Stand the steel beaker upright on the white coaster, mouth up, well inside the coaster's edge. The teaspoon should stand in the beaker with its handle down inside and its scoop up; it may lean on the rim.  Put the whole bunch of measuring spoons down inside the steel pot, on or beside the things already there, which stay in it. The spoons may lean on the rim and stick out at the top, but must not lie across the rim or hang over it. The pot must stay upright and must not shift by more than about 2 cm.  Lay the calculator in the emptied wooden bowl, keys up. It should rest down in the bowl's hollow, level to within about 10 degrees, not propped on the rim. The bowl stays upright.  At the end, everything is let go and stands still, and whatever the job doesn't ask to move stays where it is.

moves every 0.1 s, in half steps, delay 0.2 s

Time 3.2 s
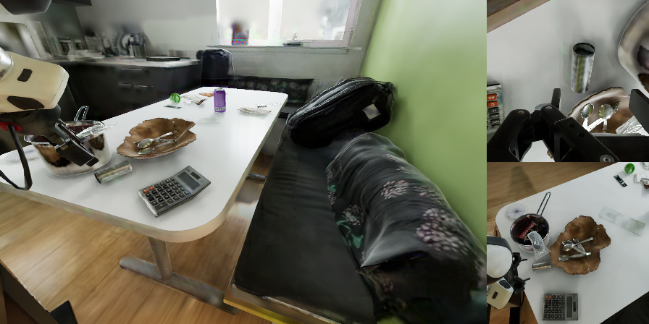C530 R417553346497583556425461554070e377397290

R499516506490500488500
R499516506490500490500
R499514506490500490500
R499512506491498490500
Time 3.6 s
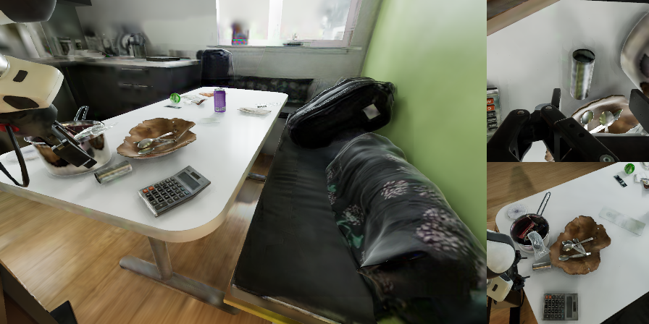C530 R415555347501585553424466555070e376397294

R504508503493498493500
R506506499495500493500
R511502498495500495500
R509500497497500495500
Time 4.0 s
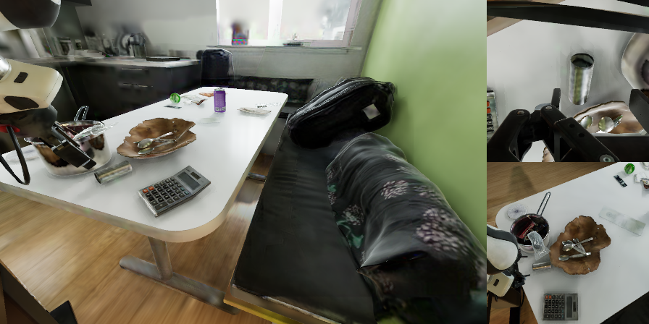C530 R414557348502586551423469556070e377398297

R508498499
R508498499
R508498499
R504498501
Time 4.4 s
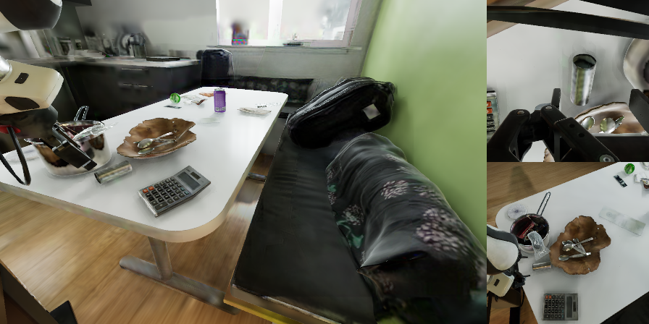C530 R414557347503586550422470556070e377398298

hold
hold
hold
hold
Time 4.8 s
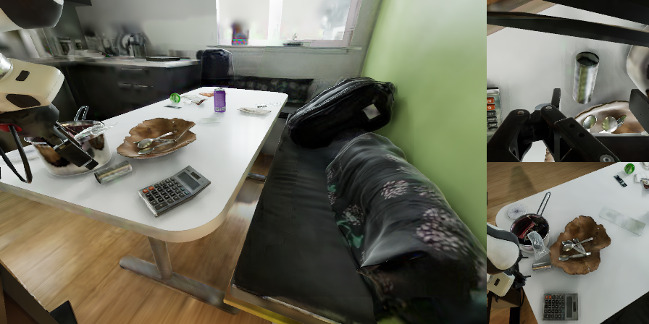C530 R415557347504587549422472556070e377398298

hold
R500528512500500500480
R500550524500502500480
R501568533500500500482
R501572531500500502492
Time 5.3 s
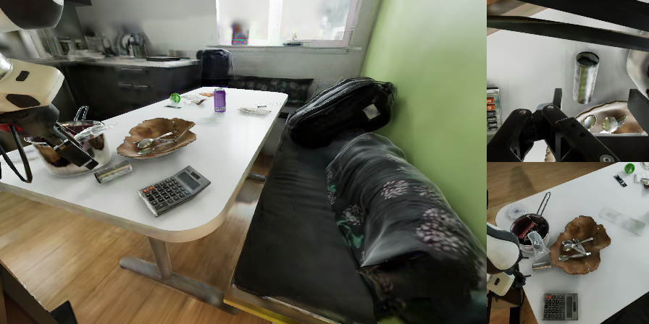C530 R415558348505587549422472556063e377399300

R504568527
R506560525
R506548523
R505540521
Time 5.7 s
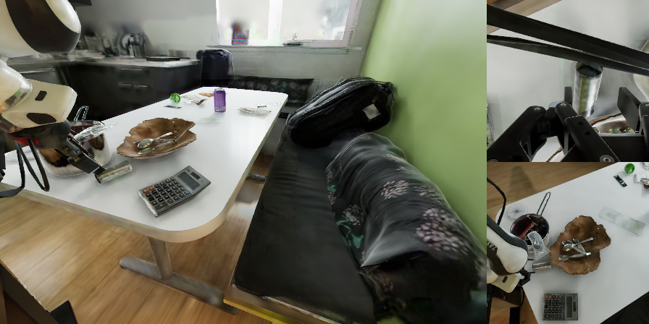C530 R414566352505587549423473557050e379403312

R503532517
R502526514
R502524514
R502522514
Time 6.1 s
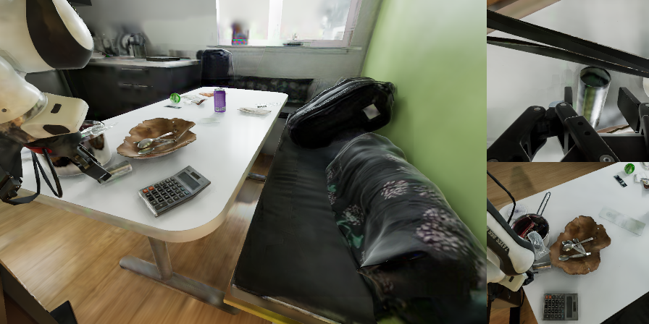C530 R415571354505588548423473557050e381407320

R502520514
R500516512
R499512508
R499506506
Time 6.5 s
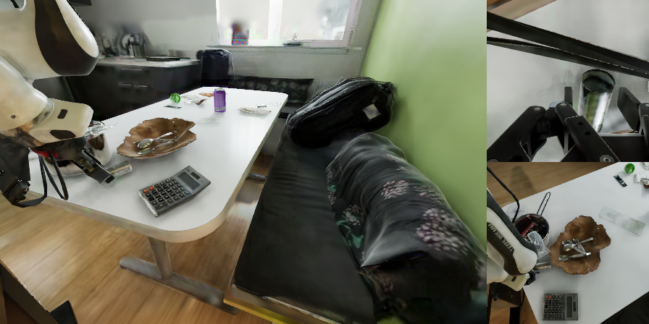C530 R415574356505588548423473557050e381409323

R499504506
R499502506
R499502506
hold
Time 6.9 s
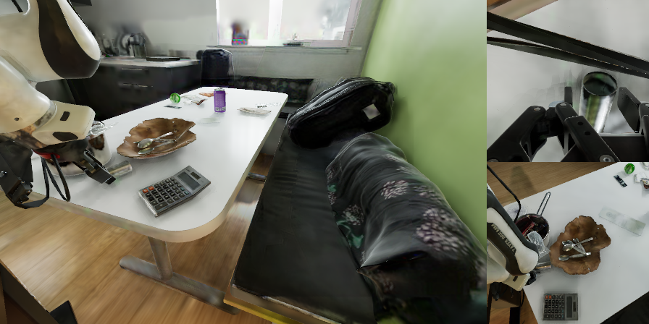C530 R415575356505588548422473557050e382410324

hold
hold
R503498496
R503498496
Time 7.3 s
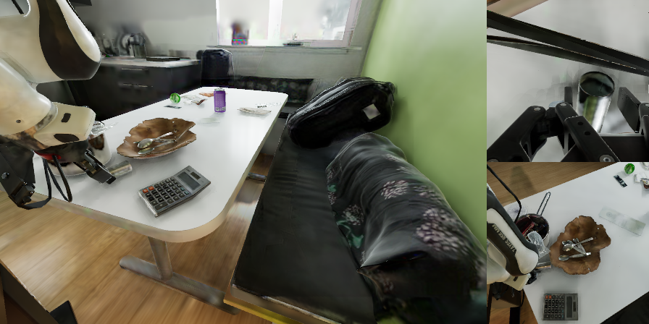C530 R415575357504587549422472557050e382410325

R503498496
R502498498
hold
hold
hold
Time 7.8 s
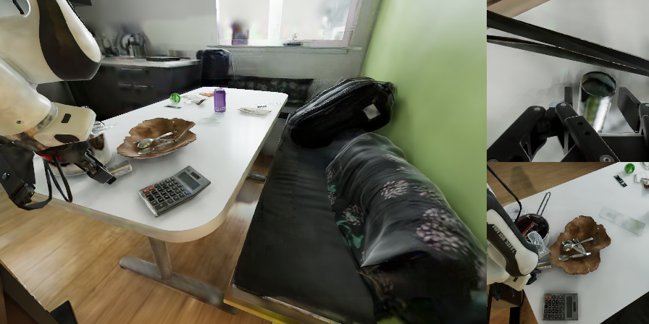C530 R415575357505587549423472557050e382410325

hold
R498498500500498500460
R498498500500498500460
R498498500500500500460
R498498500500500500463
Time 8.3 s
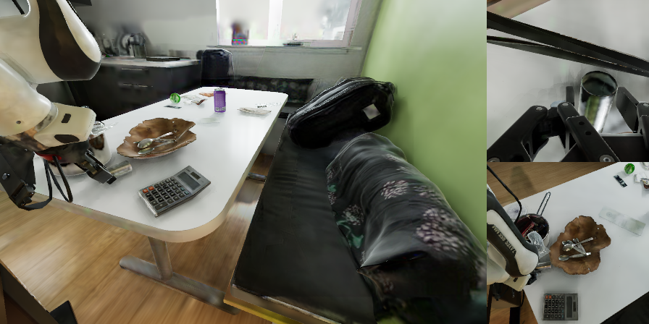C530 R415575357505587549422472557042e382410325

R498498500500500500468
R498498500500500500469
R498498500500500500469
hold
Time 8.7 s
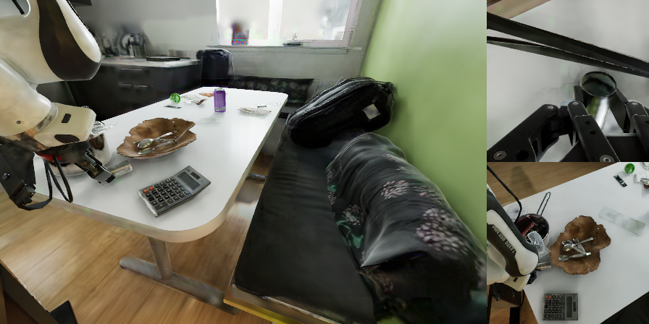C530 R415575357505587549422472557032e382410325

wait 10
R510484477504498503490
R518470452509496508490
R518470454509496508490
R521452439522496516490
R517438426530494525490
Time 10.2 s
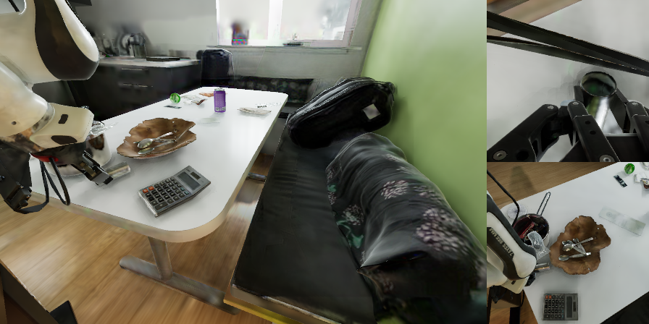C530 R416574353503587550422471555032e383409322

R499420423535490534490
R483406424538488537490
R458400446534484540490
R439400467529480542490
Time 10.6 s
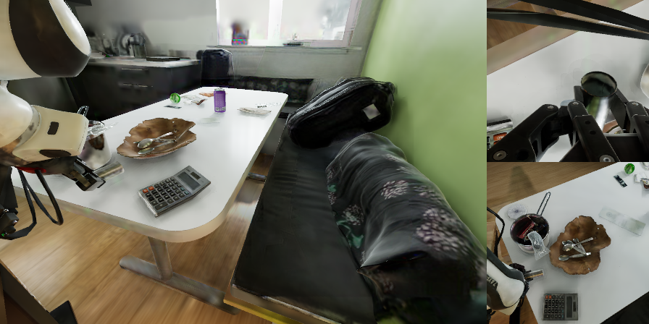C530 R418567342491580560423456546032e388405311

R427408486517472543490
R421416497509466542490
R422428503496462538490
R424436503484460534490
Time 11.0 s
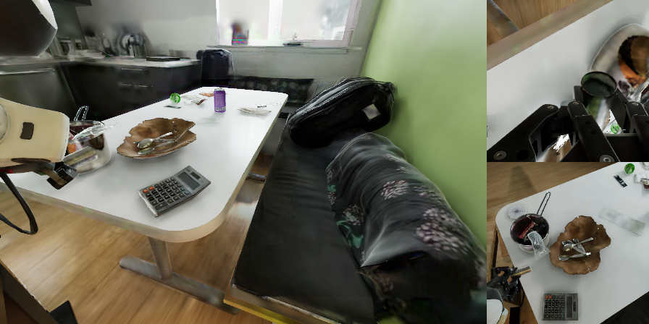C530 R410554336469566569429436529032e387400295

R426444508473460528490
R427448512468458523490
R428454518461460514490
R430458518456460509490
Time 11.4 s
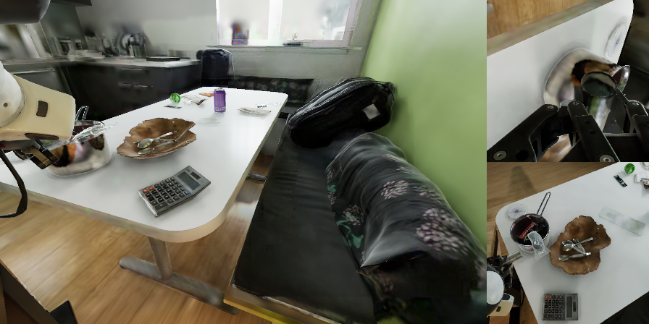C530 R397545337445561557435426517032e381397287

R432462519453462502490
R434464519451464500490
R437468522450466496490
R441470524448466493490
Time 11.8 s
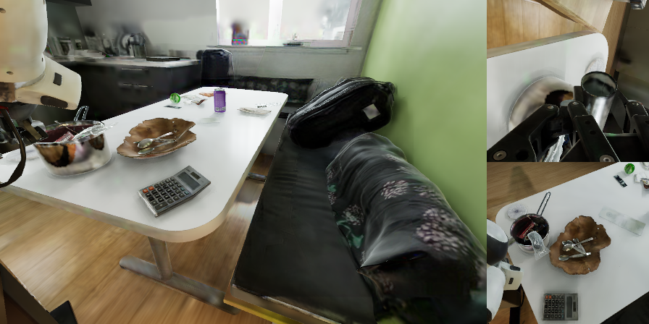C530 R385539341432566532435426516032e374396282

R442474529447466489490
R444478531445468487490
R447484536446468485490
R449490540444468482490
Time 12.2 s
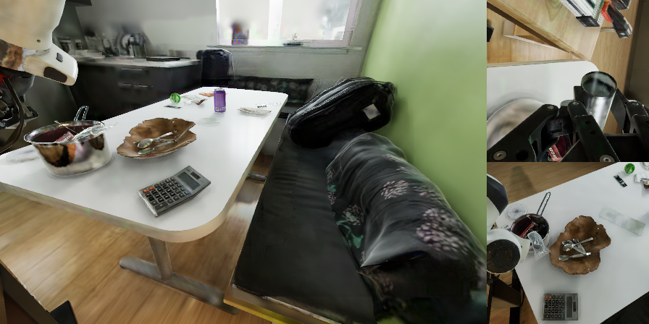C530 R373535346431572506430431518032e370395282

R452500545443470480490
R453510549441470480490
R456520553441470478490
R457526560441470476490
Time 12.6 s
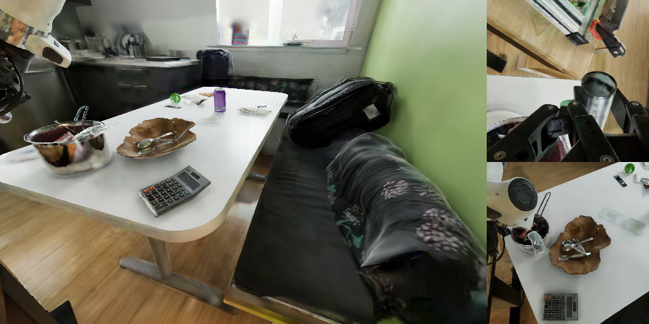C530 R363532351438576480422441520032e368396288

R460532566442472474490
R462536571442472472490
R463542575442472470490
R464546581443472468490
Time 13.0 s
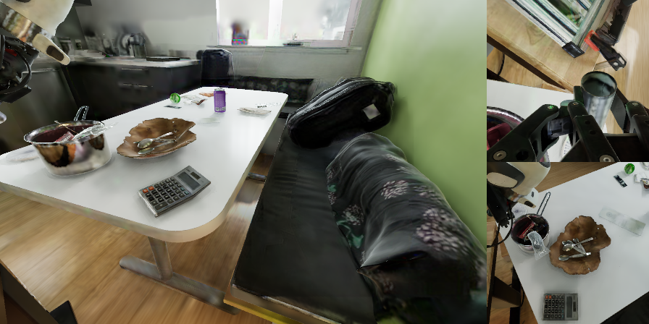C530 R354532359450574455414453519032e368399304

R464552583445474466490
R463558587447474465490
R478552569458480471490
R478556569461482469490
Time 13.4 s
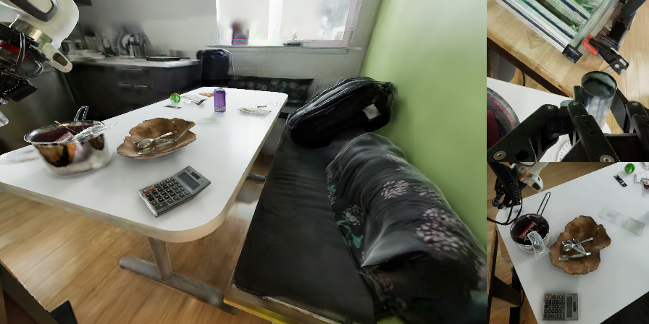C530 R345535368466567434407468516032e366408325

R478558569461482467490
R484552560467484468490
R479564561467484468490
R478572559467482468490
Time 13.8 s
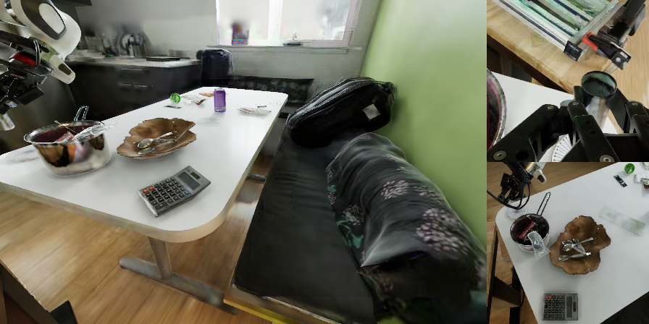C530 R340540377479558421403479511032e363421341

R488562547472486473490
R493572539476488474490
R501574531478490474490
R506566523482490477490
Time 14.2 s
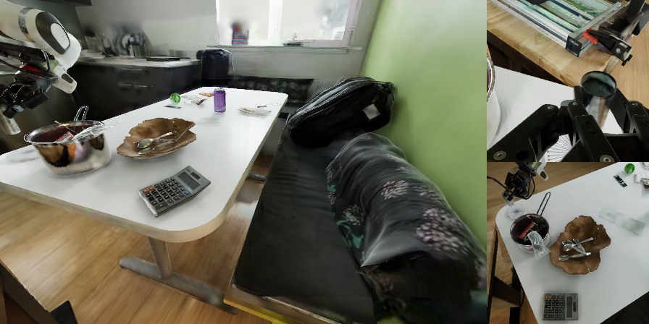C530 R335545383489550414401488506032e358436352

R507564517485492479490
R508558514489494482490
R509552510491496482490
R509546506492498485490
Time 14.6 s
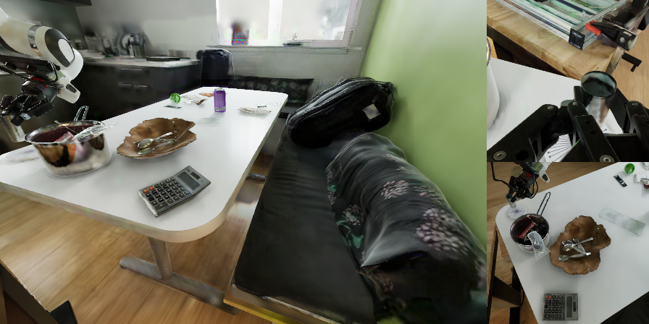C530 R333552386494545411400493503032e356447357

R510544504494498485490
R510542500494496485490
R510542500494496485490
R510544500494496485490
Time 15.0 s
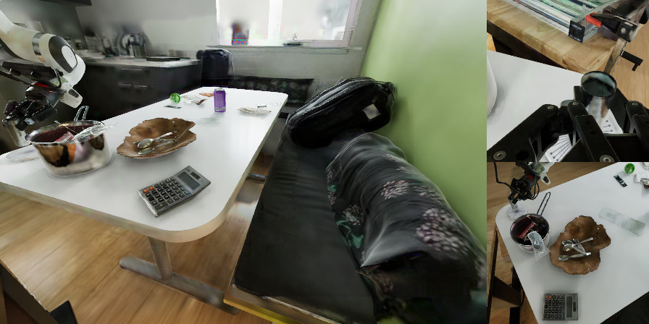C530 R333556387495545411400493503032e355452359

R511540498494498485490
R511534498494498485490
R513530496494498485490
R513526496494498485490
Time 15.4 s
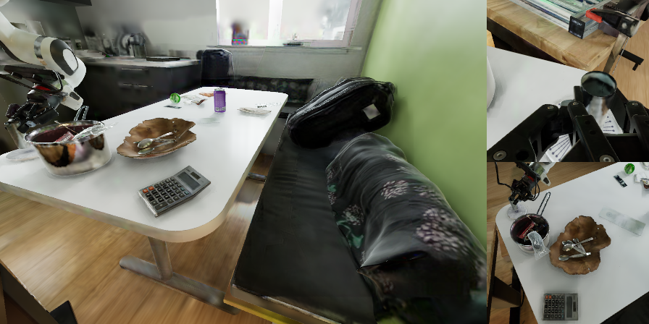C530 R332558388495544411400494503032e355454359

R513526496494498485490
R513524496494496485490
R509522495494496489490
R505516497495498493490
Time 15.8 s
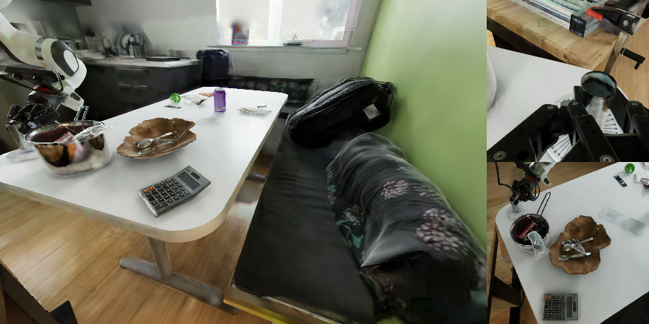C530 R333559388496544410400496503032e355456360

R500508498
hold
hold
hold
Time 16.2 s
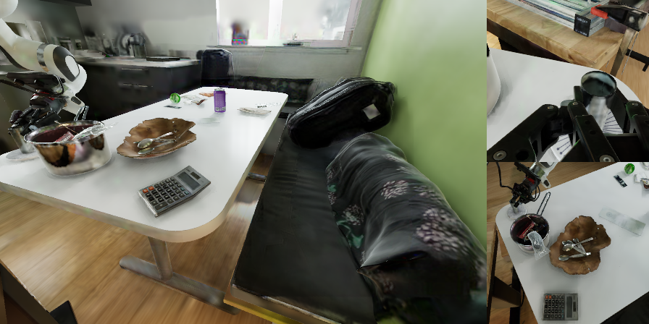C530 R334562387499542409400500501032e354459361

hold
hold
hold
R500500500502500500539
R500500500502500500539
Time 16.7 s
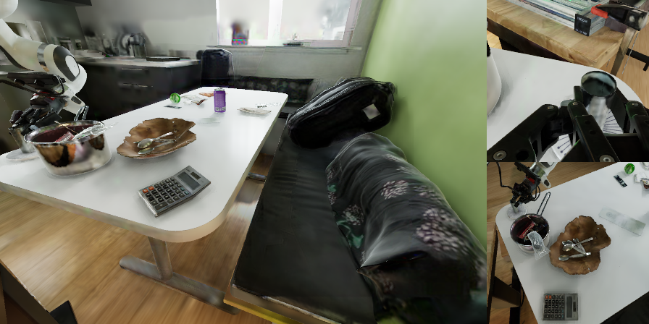C530 R334562387499542409400500501032e354460361

R500500500502500500539
R500500500502500500530
R500500500502500500520
R500500498502500500511
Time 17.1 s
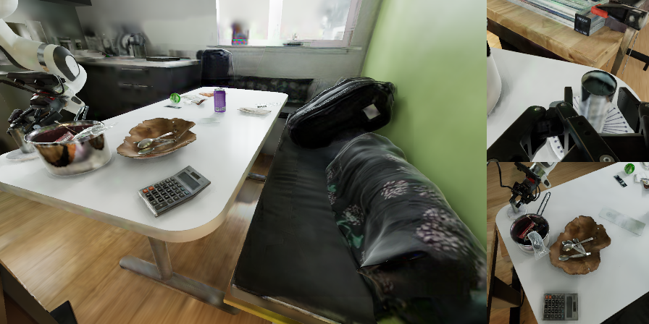C530 R334562387499542409400500501054e354460361

hold
R501498496
R501496496
R501496496
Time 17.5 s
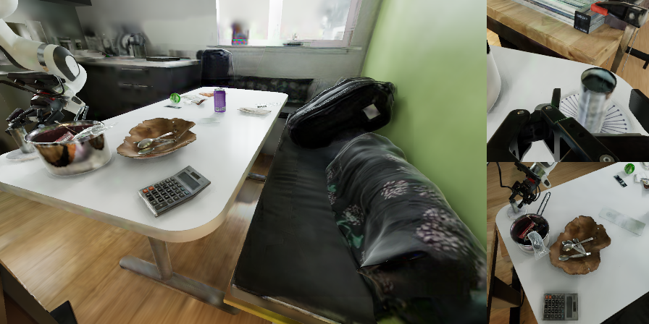C530 R334562388499543410400500502070e354460361

R503496496
R502496498
hold
hold
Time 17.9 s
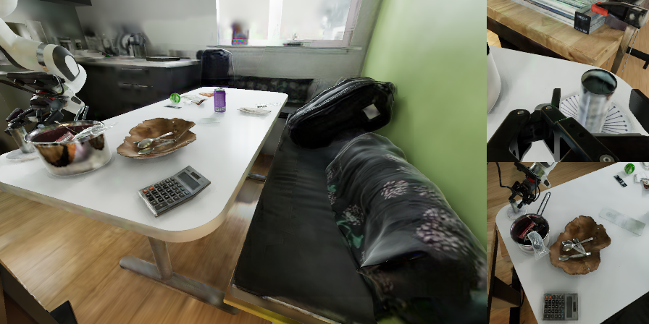C530 R334562387499543410400500501070e354459361

hold
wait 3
R500462526
R499424551504500501500
R516392572514504498500
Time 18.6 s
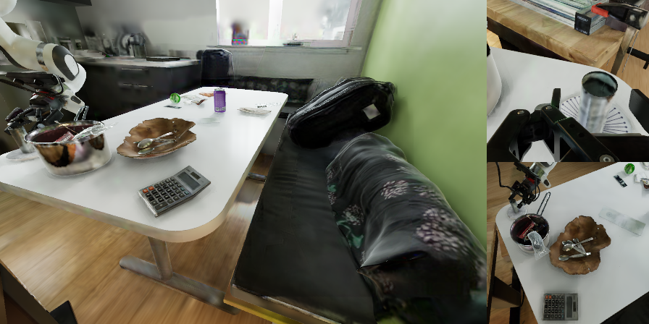C530 R334562387499543410400500502070e354458360

R532372585525506494500
R559392569530508493500
R577418548530510491500
R587450527530510491500
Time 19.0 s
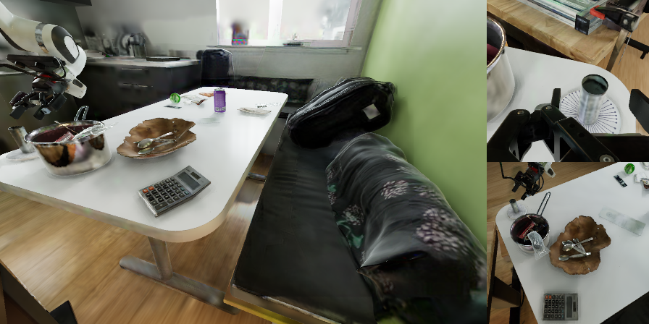C530 R336549397498551414400500503070e356452359

R566478507521508494500
R567488497521506495500
R571494498525504494500
R581492500530506493500
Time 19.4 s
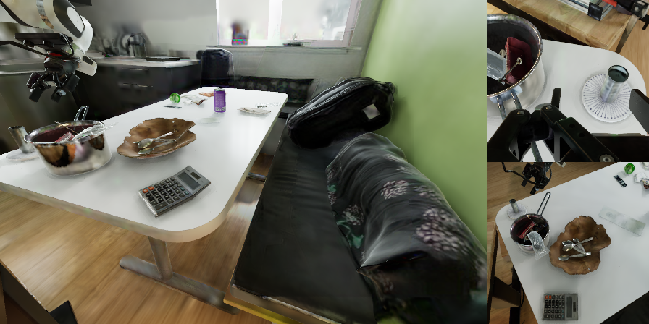C530 R348540404496564423400503508070e361439354

R589488499534506494500
R594486498536508494500
R588486495534508494500
R587490492536508494500
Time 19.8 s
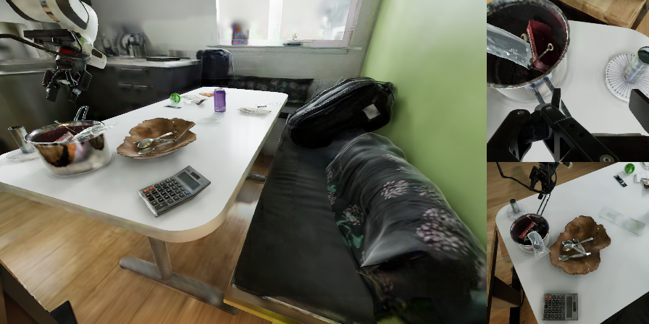C530 R361541407496575434401505512070e364430348

R587494492536508494500
R579494491534506494500
R583496492534508494500
R584496494536508494500
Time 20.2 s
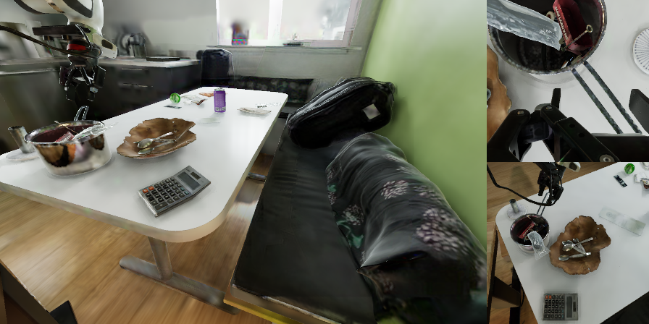C530 R376540408496586450402506517070e368420340

R580496497534508494500
R584496498536508494500
R585496500536508494500
R583496500536508494500
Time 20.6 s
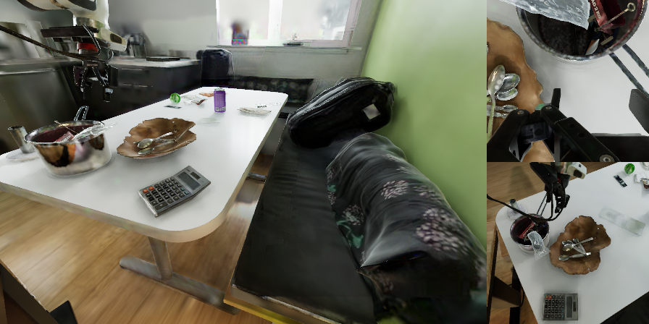C530 R389541408498594466403506523070e371413332

R587496501534508494500
R589496503534508494500
R592498506534508494500
R564496503523506496500
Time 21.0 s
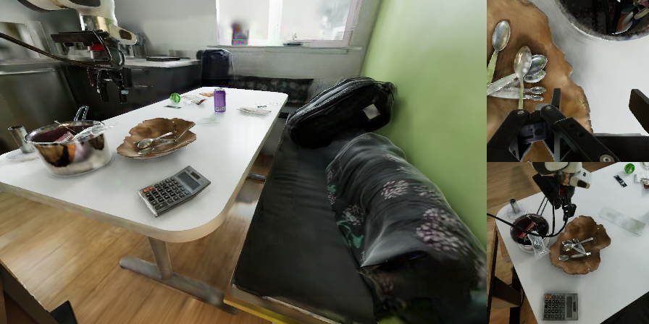C530 R403542409500599484404505527070e374409325

R564498505523506498500
R567500511525506498500
R575504515527508498500
R569504512522508500500
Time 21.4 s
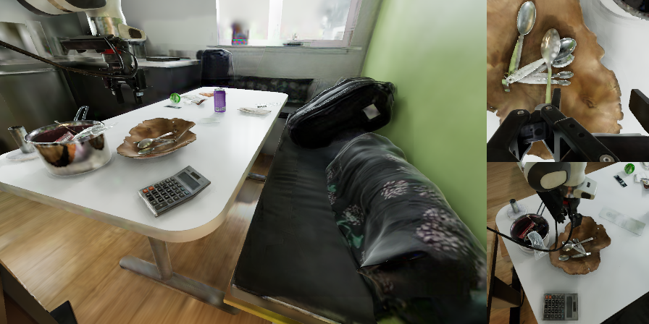C530 R415542409504600498405504530070e376407322

R555514511520508499500
R540522517516506501500
R527528519514506500500
R523532522512504502500
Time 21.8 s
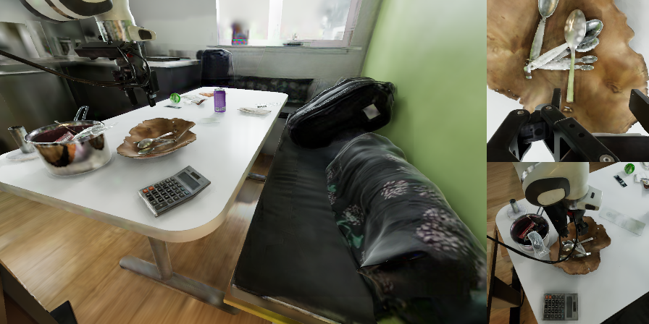C530 R425543409506599509406503533070e379407321

R520532524510504502500
R518530523508504503500
R518528523508504503500
R518526523508504503500
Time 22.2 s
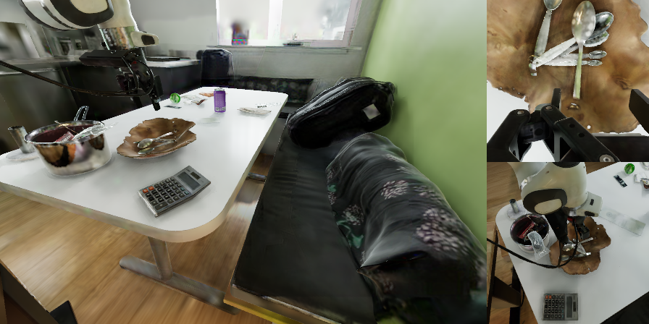C530 R427546409508599514406502534070e380408322

R519524521508504503500
R517522521506504503500
R513518518504504503500
R509514518
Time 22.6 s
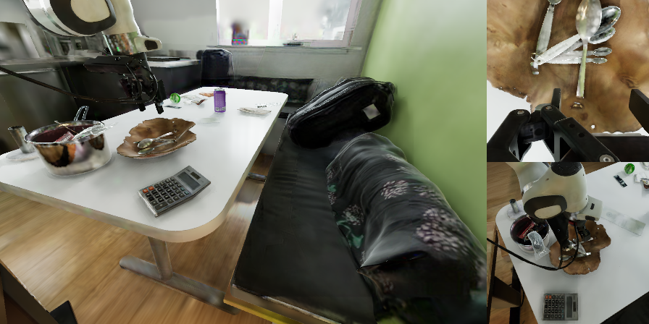C530 R429549410508598517406501534070e381409324

R507512519
R507510519
R507510519
R507510517
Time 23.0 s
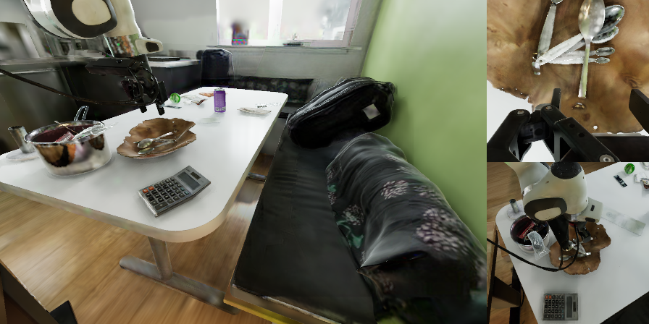C530 R430550410508598518406501535070e382410324

R508508515
R506506511
R503502507
hold
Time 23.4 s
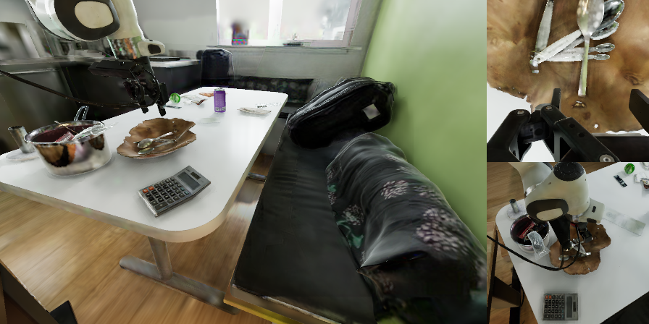C530 R430551412507598519407500536070e383411326

hold
R496496497
R497496495
R497496495
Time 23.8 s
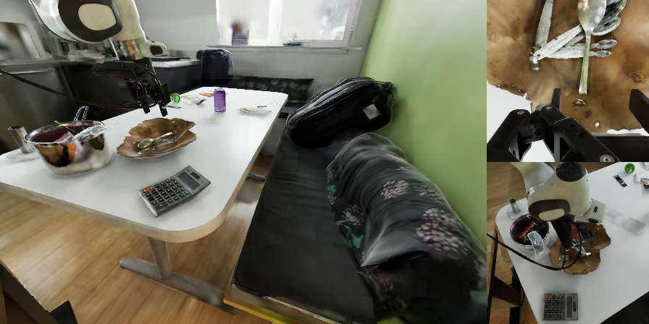C530 R431551413507598519407500536070e383412326

R497496495
R497496495
R497496495
R497496495
R497496495
R497496495
R499496496
R499496496
R498498498
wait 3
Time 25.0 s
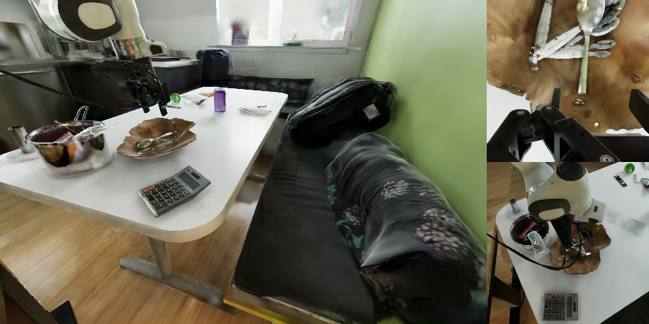C530 R431551413507598519407500536070e383411326

hold
hold
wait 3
R505528507500500500460
R508558514502500500460
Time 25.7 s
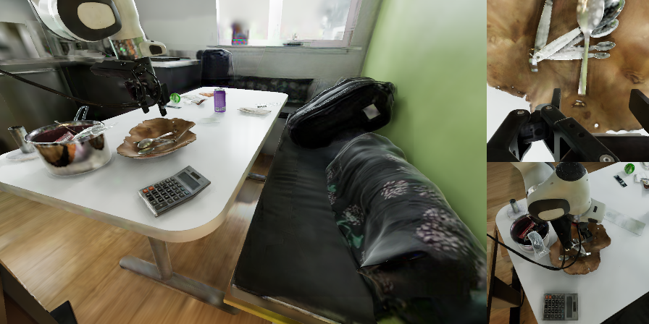C530 R431551412507598518407500536070e383411326

R509564516502500498461
R514578523502500498471
R518580527502500498481
R519572532504500499490
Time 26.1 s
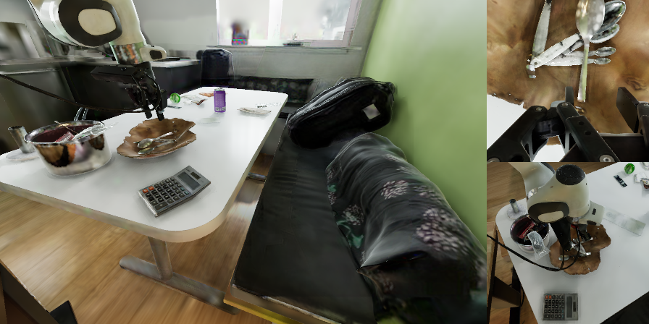C530 R430555411506598518407499536043e384413328

R519566534
R519558532
R517552529
R516546527
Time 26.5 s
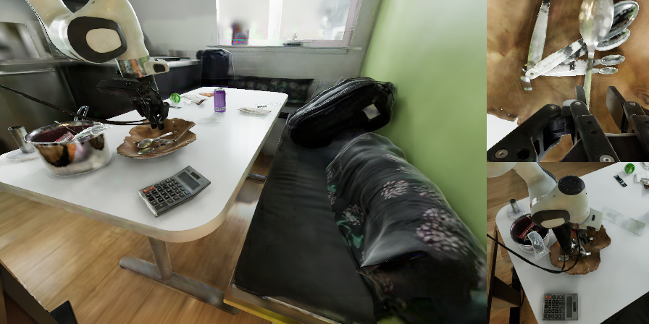C530 R430563412506598517407500536028e387418333

R512540522
R511538518
R510536514
R509536510
